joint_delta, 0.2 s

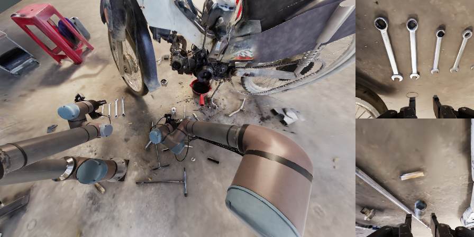R joints 149 -51 96 -136 -135 89, 380 51 41, 61 -36 -70, 51 86 0, 31. L joints 88 -91 147 -188 -75 -15, 465 661 155, 66 24 -71, -34 94 0, 29. Camera 72 -2 782, 41 8 -91, 8 -100 -6

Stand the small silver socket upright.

R499503504486500491499 L500500500500500500501
